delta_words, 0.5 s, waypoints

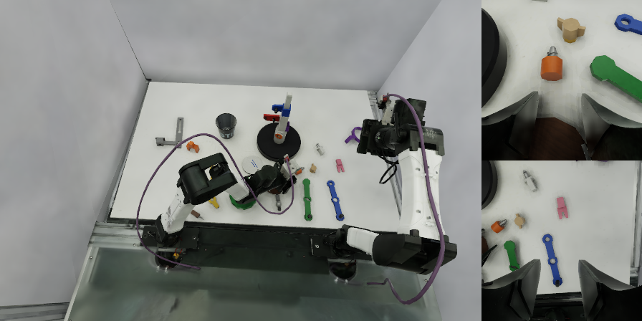R 407 678 403, 8 83 56, 99 -1 -13, 45. L 201 903 409, 83 30 47, 50 -1 -87, 49. Camera 930, 0 88 47, 100 0 0

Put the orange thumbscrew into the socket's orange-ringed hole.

R right 0 tipaway 0 open 1 L up 2 away 7 tipaway 1 close 1
